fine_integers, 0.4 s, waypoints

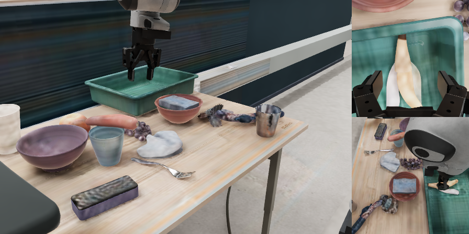R 744 -133 115, 3 14 -99, 18 97 14, 64. Camera 23 597 409, 57 -72 -40, -79 -62 0
74449,-13304,11462,2798,31079,2219,6355

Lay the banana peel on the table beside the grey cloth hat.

75462,-13780,8246,2651,31103,2038,7166
